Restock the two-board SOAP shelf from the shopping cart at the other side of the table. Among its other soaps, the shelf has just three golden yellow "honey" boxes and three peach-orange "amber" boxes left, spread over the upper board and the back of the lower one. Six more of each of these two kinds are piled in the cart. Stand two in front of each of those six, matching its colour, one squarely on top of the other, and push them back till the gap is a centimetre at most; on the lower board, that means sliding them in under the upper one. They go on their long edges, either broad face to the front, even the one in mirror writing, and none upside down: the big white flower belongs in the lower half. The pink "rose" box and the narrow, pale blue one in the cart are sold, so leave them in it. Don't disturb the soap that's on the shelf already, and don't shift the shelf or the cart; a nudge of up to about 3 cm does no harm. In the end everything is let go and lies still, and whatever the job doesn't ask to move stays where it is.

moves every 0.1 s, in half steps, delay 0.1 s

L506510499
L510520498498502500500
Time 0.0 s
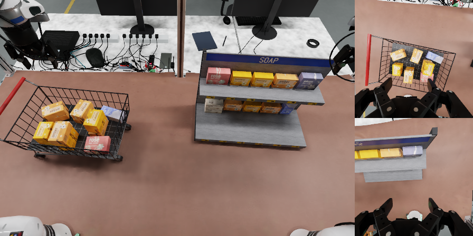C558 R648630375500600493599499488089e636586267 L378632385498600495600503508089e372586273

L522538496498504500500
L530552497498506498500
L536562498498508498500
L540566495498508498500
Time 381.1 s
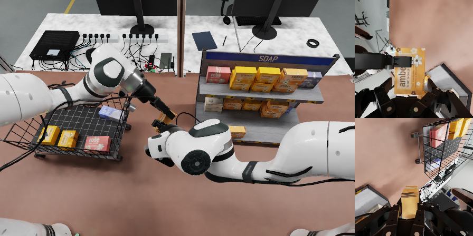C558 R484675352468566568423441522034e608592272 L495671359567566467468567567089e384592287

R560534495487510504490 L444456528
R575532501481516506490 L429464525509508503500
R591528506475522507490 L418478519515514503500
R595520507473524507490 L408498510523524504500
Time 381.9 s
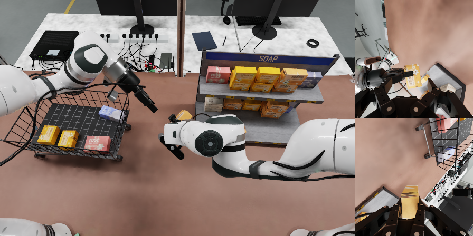C558 R501684358476577559432443546034e613590270 L478666365564568464479561577089e380591286

R592518506473522507490 L400528496529532505500
R592518506473522507490 L399528494529534505500
R591516506473522507490 L397528492529534505500
R591516508475524507490 L397528492529534505500
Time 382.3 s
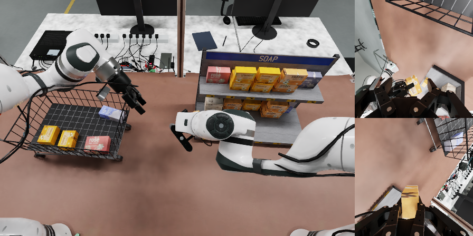C558 R512687361480584550440449562034e615589268 L466669366559572463492551586089e378590285

R589516508475524507490 L397528492530534507500
R591518506474526505490 L399528492530532507500
R591518506474526503490 L399526490529532505500
R590518504476526502490 L399526490529534505500
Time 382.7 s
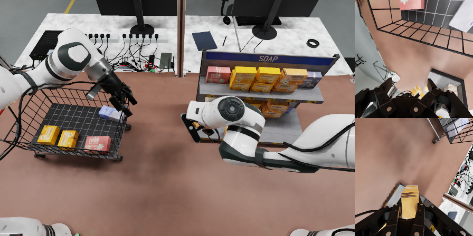C558 R523690365483589542451456575034e617588268 L455673367553576464505540591089e377590284

R590516504476526502490 L396526488527534505500
R590518502476526500490 L397526490528534507500
R590516502475528498490 L397526490528534507500
R586516503475528498490 L399526490529534505500
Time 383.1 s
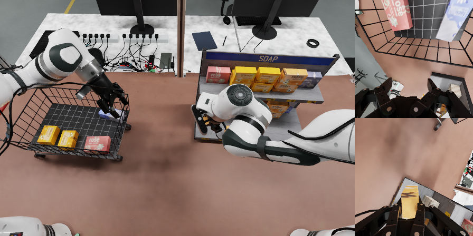C558 R535694369488593533463465586034e619588269 L443676367548580465519529594089e376588281

R582514503476528500490 L398524488529534505500
R576512506476528500490 L396524488527534505500
R575512509474528501490 L397526490528534507500
R571514510474530501490 L397526492528536507500
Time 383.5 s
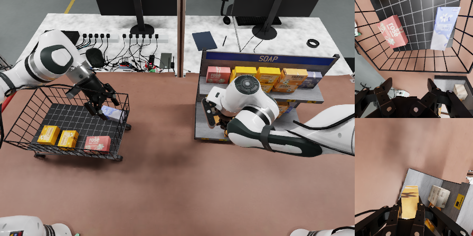C558 R548697371494597525475474593034e620588270 L431679367544584467534518592089e374587278

R565518513472530503490 L399526494526536508500
R559522514472530503490 L400526496525536506500
R556526516472532503490 L402526497523538506500
R554532517472532505490 L400528498523538506500
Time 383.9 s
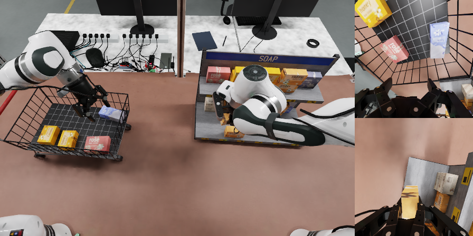C558 R560699374500599516488484598034e622589272 L419682367538587469549510587089e373587276

R550534515472532505490 L402528497522538508500
R539546511475528507490 L402526497520540509500
R526554508479522506490 L402526497520540509500
R506558501483516507490 L402524499519540507500
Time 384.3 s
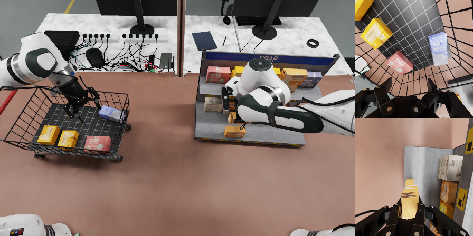C558 R570703377503600506502494600034e622590277 L407685367532589469563504578089e372587276

R495556495487510506490 L402524499518540507500
R487544494491506508490 L400526500518540507500
R485532497493504507490 L402526499518542509500
R486520499495504507490 L402526499518542509500
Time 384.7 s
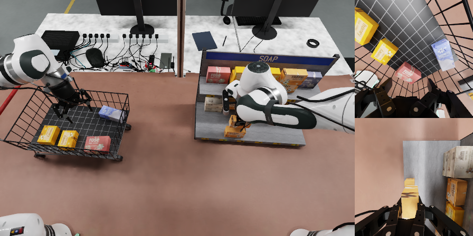C558 R572711377503600501506499600034e622593282 L395688368526591469576501565089e371587276

R487510498497504507490 L405526501518542507500
R488506500497504507490 L405526501518542507500
R487504498497504507490 L402526499518542507500
R489504498497504507490 L402524499516542509500
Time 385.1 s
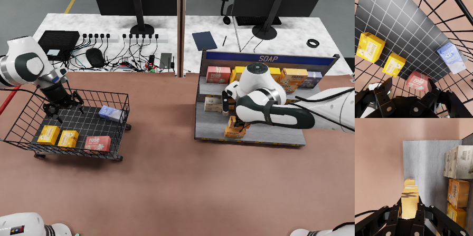C558 R572712377503600501506499600034e622593283 L383691368520593470586498550089e370587276

R489504498497504507490 L404524499516542509500
R489504498497504507490 L404522499516542507500
R489504498497504507490 L404522499516544507500
R489504498497504507490 L404522497516544507500
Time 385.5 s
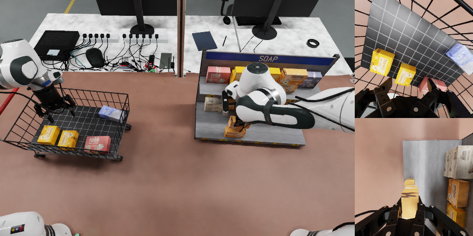C558 R572712378503600501506499600034e622593283 L371695369513595473594497534089e368587276

R489504498497504507490 L406522497516542509500
R491504497497502505490 L428514495514532508500
R496504499 L436512495512530508500
R496504499 L440508495512530508500
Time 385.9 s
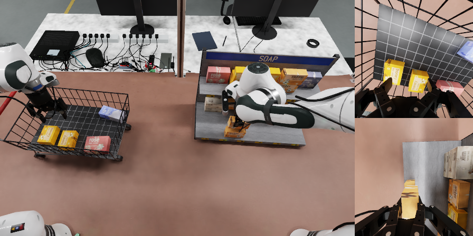C558 R571712377501600500508500600034e622593284 L360698370509597476598496519089e367587276

R496502499 L440506495512530508500
R496502499 L450504493509524506500
R496500499 L454502492509520506500
L458502491510520508500
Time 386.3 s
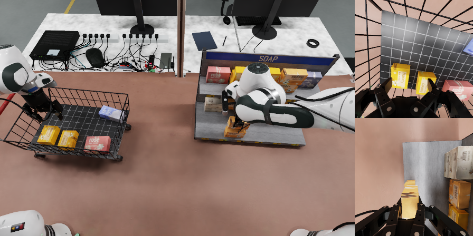C558 R571713377501600500508500600034e622593284 L355700370506597478599496509089e367587276

L458502493510520508500
L460502491510520508500
L464500490507518507500
L464500490507516507500
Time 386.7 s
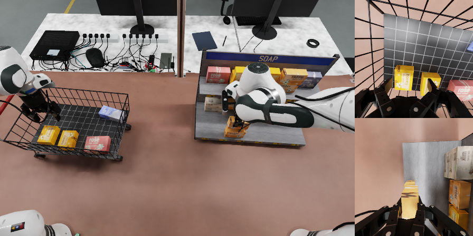C558 R571713377500600500509500600034e622593284 L352701370504598479600496504089e366586275

L462500493507516507500
L466500492507516507500
L470498493507514507500
L476498492505512507500
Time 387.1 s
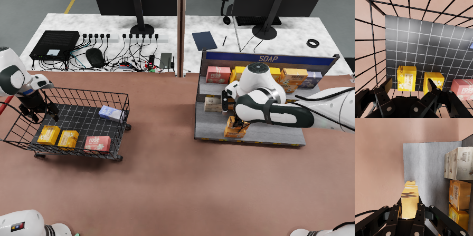C558 R570713377500600499508500600034e622593284 L350701370504598480600496501089e366586275

L478496492505510507500
L478496492505510507500
L478496492505510507500
L478496492505510507500
L478496492505510507500
L478496492505510507500
L484496491505508505500
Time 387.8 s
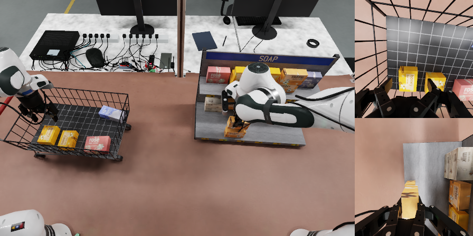C558 R570713377500600499508501600034e622593284 L349701370502598481600497499089e366586275

L490496492503506504500
L495498495
hold
hold
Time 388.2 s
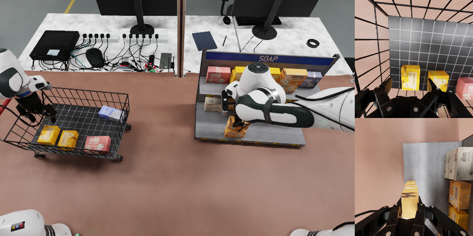C558 R570713377500600499508501600034e622593284 L347701369500598482600499497089e367586272

L498502502
L498502502
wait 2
R500508502 L500512500
R501514504500498502490 L500522498
R501520504 L499538496
R499522506498498502490 L499552494
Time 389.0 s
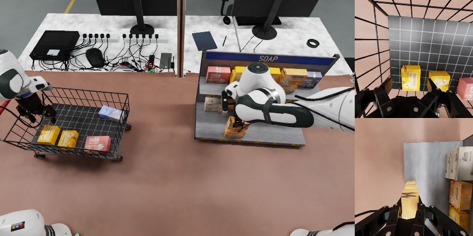C558 R571714377500600499507501600034e622594285 L347702369500598483600500496089e367586272

R499520508 L499558494
R497516509 L499560494
R496512509 L498560498
R496508509 L498558500
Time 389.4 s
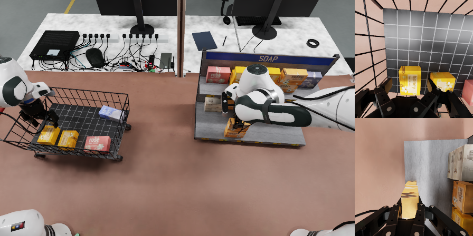C558 R571716377500600497507503600034e622594286 L347708366499599483600500495089e367586273

R496504509 L496554503
R497504509 L496550503
R497502509505498503534 L497542505
R499502506504498501534 L497536505
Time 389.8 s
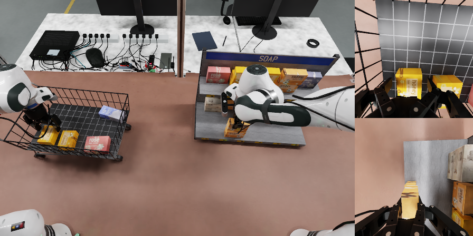C558 R571717377500600497507503600034e622595287 L347715365499599483600500495089e366586275

R501502504502500502534 L497526507
R500504502502500502525 L497520509
R500482502502500502512 L497516509
R500460502 L497514509
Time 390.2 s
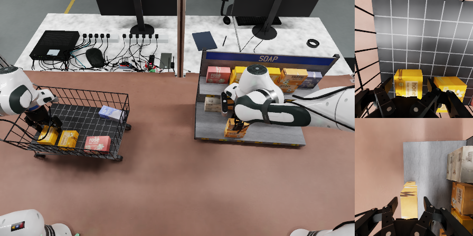C558 R570717378499600498506502600068e622595287 L347717365499599483600500495089e366587276

R502442498502498500500 L497514509498498500460
R506428491 L497514509498498500460
R511434480502488498500 L497514509498498500460
R513446473504480497500 L497514509498498500460
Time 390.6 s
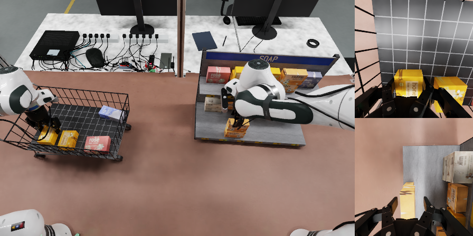C558 R569710379498600498505502600068e622594285 L347717365499599483600500494065e366587276

R518466464505470495467 L501516508498498500460
R520482456505462495467 L501516508498498500460
R525494447507456493469 L501492508498498500460
R527496444509452492486 L501470508
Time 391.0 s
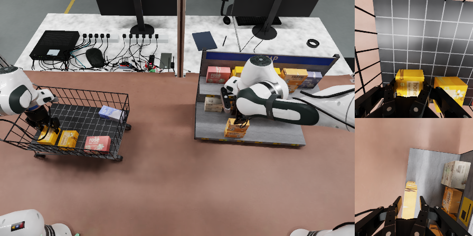C558 R569705377498600499489500599042e623592281 L347717365499599483600500494060e366587276

R527496448511454494500 L511440506498496498490
R530494452511456494500 L521414506499496494490
R529494458511464494500 L527410503499496494490
R529494460511464494500 L549406501500496490490
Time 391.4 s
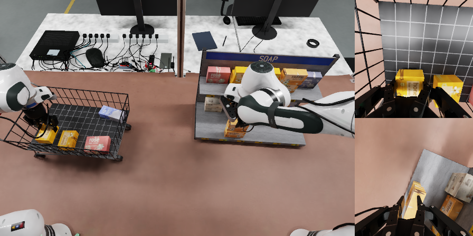C558 R569706372500600501465499594035e623590276 L346712366498599484600501494060e366586274

R527494460511462494500 L569410500499496484490
R526496463509468494500 L571424499499496482490
R528496462509468496500 L577424500499496482490
R528496462511466496500 L582424501498496480490
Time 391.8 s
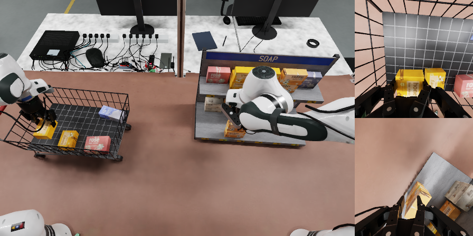C558 R570705368500600504448497586035e623588272 L351700366502599485600498496060e369584267

R526496465511468496500 L576430503499498482490
R523500461511464494500 L578426502501498482490
R523504461513460494500 L578424502500498480490
R522512464515454491500 L573430501498498480490
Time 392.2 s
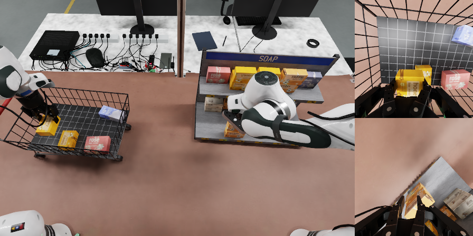C558 R571706366500600507433495574035e623587268 L359692365507599486600492496060e371584263

R525520467517452491500 L565436500499498482490
R526528473518450489500 L551454501498498486490
R525536481520450484500 L541468501498498488490
R524542486521450484500 L535478502496498491490
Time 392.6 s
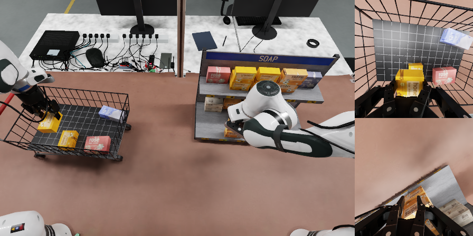C558 R572710363500599512417493556035e624586265 L364685365511599487599488496060e372583260

R520548488523450484500 L531482503496498491490
R515552491521450484500 L531482503496498491490
R513558494521448484500 L531482503496498491490
R507568495520452486500 L531482503496498491490
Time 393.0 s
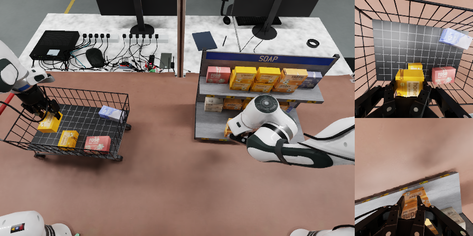C558 R574716363503597522406495533035e623587266 L365685365511599487599488496060e372583259

R508574497518456489500 L531482503496498491490
R507562495511470494500 L525484504499498492490
R505558493508482497500 L515490505
R503550493508488499500 L507496505
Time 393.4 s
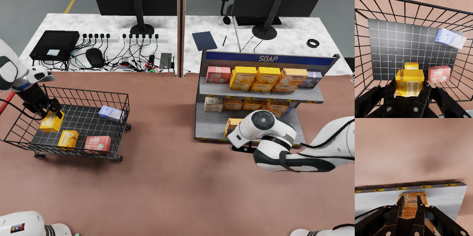C558 R574725364504595530401500513035e624588271 L368683365514598486599485497060e372583259

R501546494510490498500
R499536492508494501500
R496534491506496501500
R492528491
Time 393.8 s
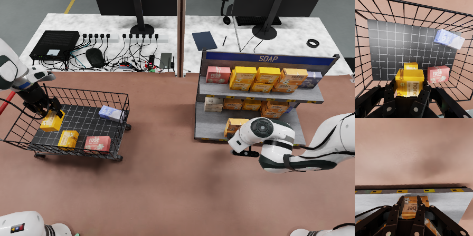C558 R576730364504594534400501509035e624590276 L368683365515598487599485497060e372583259

R490526492
R490526492
R492522491504496501500
R492524491
